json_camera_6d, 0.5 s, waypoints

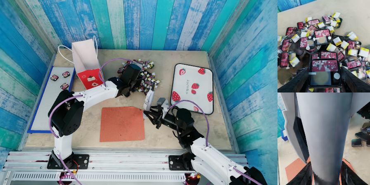R 42 86 722, -85 -36 38, 53 -56 64, 32. L -15 -101 874, 25 -35 90, 92 36 -11, 41. Camera 839, 2 -47 -88
{"right": {"position": [0.042, 0.086, 0.722], "rotation": [0.020, -0.748, -0.663, 0.528, -0.556, 0.642], "gripper": 0.032}, "left": {"position": [-0.015, -0.101, 0.874], "rotation": [0.288, -0.862, -0.416, 0.924, 0.364, -0.114], "gripper": 0.041}}

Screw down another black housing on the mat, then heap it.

{"right": {"position": [0.046, 0.080, 0.691], "rotation": [0.043, -0.679, -0.732, 0.489, -0.625, 0.608], "gripper": 0.000}, "left": {"position": [0.005, -0.149, 0.894], "rotation": [0.175, -0.838, -0.518, 0.951, 0.279, -0.130], "gripper": 0.038}}
